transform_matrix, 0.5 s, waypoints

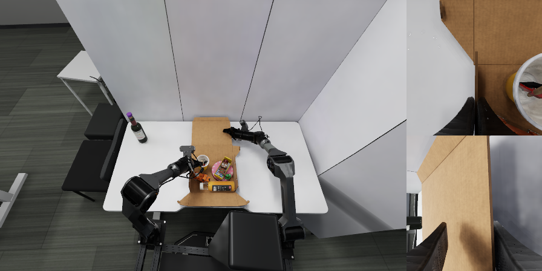R 573 -73 58, 45 78 -43, 1 -49 -87, 38. L 331 145 99, 42 1 -91, 3 -100 0, 3. Camera -83 47 1022, 55 3 -84, 3 -100 -1
right matrix: 0.891 0.010 0.453 0.573 -0.390 -0.491 0.779 -0.073 0.231 -0.871 -0.434 0.058; gripper: 0.038
left matrix: 0.907 0.026 0.421 0.331 0.025 -1.000 0.007 0.145 0.421 0.004 -0.907 0.099; gripper: 0.003

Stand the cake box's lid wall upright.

right matrix: 0.886 0.253 0.388 0.552 -0.197 -0.553 0.809 -0.072 0.420 -0.793 -0.441 0.105; gripper: 0.039
left matrix: 0.915 0.026 0.403 0.322 0.020 -1.000 0.020 0.146 0.403 -0.010 -0.915 0.079; gripper: 0.000
